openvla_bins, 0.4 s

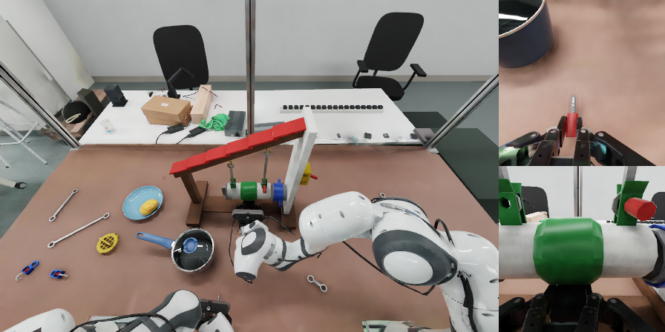R -1 174 931, 3 -56 83, 100 2 -2, 41. L -121 531 712, 3 21 98, 100 7 -4, 16. Camera 930, 0 -63 -78

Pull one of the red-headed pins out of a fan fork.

128 128 128 128 128 128 4 128 128 127 128 128 128 0
